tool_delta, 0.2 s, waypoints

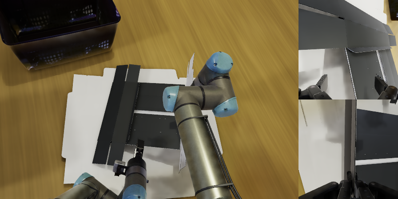R 312 871 433, -3 100 1, -99 -3 14, 4. L 118 1015 268, 11 68 73, 10 -74 67, 85. Camera 1114, 15 88 45, 99 -16 0

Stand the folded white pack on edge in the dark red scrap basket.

R499500497500499500496 L501497501499500500499
